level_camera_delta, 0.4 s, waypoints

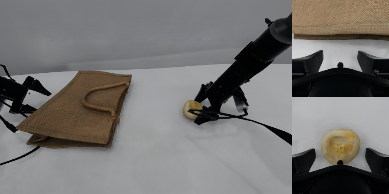R 164 368 367, -45 89 10, 26 2 97, 100. L -415 355 425, 47 84 29, 1 32 -95, 76. Camera 393, -3 63 77, 100 5 0

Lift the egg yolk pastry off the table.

R500500500500500500493 L500500500500500500499
